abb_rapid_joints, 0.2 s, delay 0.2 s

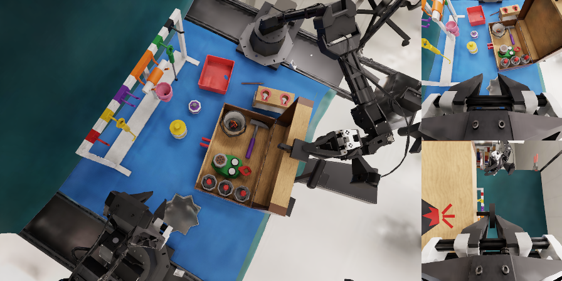R joints 55 38 -24 -88 106 11, -261 -37 291, 79 62 7, -8 -1 100, 11. L joints -5 -58 46 1 55 -3, 0 253 280, 0 -71 -70, -100 -1 1, 33. Camera -118 201 891, 12 -22 -97, -87 -49 0
T_ROB_R: MoveAbsJ [54.5,38.2,-23.8,-88.4,106.3,11.1], vmax, fine, tool0;
T_ROB_R: g_MoveTo 11.1;
T_ROB_L: MoveAbsJ [-4.9,-58.0,45.5,0.8,55.3,-2.8], vmax, fine, tool0;
T_ROB_L: g_MoveTo 33.3;

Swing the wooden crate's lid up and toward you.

T_ROB_R: MoveAbsJ [55.7,40.7,-25.9,-90.8,107.4,9.5], vmax, fine, tool0;
T_ROB_R: g_MoveTo 0.0;
T_ROB_L: g_MoveTo 34.3;
